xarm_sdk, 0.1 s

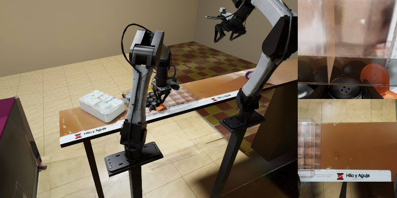R 272 -315 322, 49 2 -87, 0 -100 -2, 98. L 282 26 38, 0 2 -100, -100 -6 0, 35. Camera -449 403 578, 77 -33 -55, -39 -92 0
right.set_servo_cartesian([271.5, -315.4, 321.9, -178.7, -29.3, -0.8])
right.set_gripper_position(850)
left.set_servo_cartesian([282.3, 25.6, 38.0, 180.0, 1.1, -86.8])
left.set_gripper_position(304)

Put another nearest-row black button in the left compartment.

right.set_servo_cartesian([271.7, -315.4, 322.1, -178.7, -29.4, -0.8])
left.set_servo_cartesian([283.9, 26.3, 67.1, 182.7, -2.3, -86.8])
left.set_gripper_position(218)
